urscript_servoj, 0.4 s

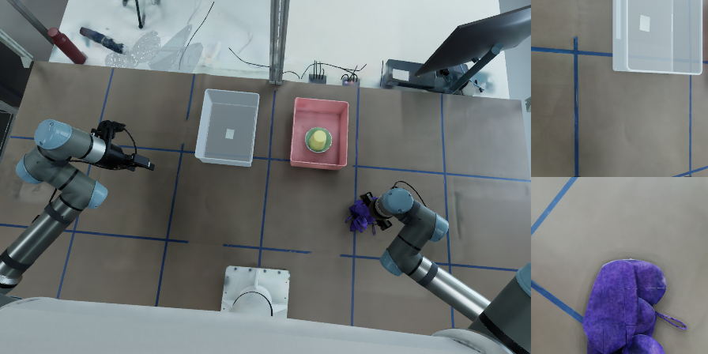R joints 39 -94 123 -88 108 114, 351 -427 133, 3 -6 -100, -84 -54 1, 87. L joints -68 -91 -118 -111 -150 -52, 430 404 321, -2 -42 -91, -3 -91 42, 87. Camera 174 -28 1313, 24 1 -97, 6 -100 0
servoj([0.6810, -1.6422, 2.1546, -1.5355, 1.8910, 1.9933]) # right
rq_move(2) # right
servoj([-1.1813, -1.5950, -2.0675, -1.9294, -2.6241, -0.9126]) # left
rq_move(1) # left

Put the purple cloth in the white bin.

servoj([0.5886, -1.6279, 2.0359, -1.4745, 1.7191, 2.0665]) # right
rq_move(1) # right
rq_move(0) # left
